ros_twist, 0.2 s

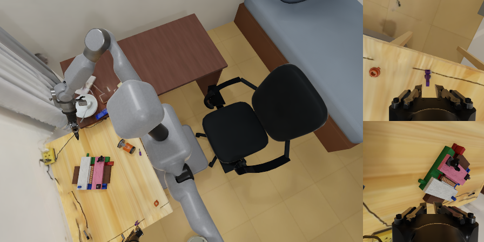R 467 -269 131, 34 61 -72, -26 79 55, 14. L 338 343 74, 9 -25 -96, 94 34 0, 26. Camera -7 210 1188, -13 -28 -95, -90 43 0

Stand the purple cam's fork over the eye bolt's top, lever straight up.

right_twist: {linear: {x: 0.000, y: 0.000, z: 0.000}, angular: {x: 0.00, y: 0.00, z: 0.00}}
right_gripper: {position: 0.013}
left_twist: {linear: {x: -0.002, y: 0.003, z: -0.001}, angular: {x: 0.01, y: 0.01, z: 0.00}}
left_gripper: {position: 0.026}
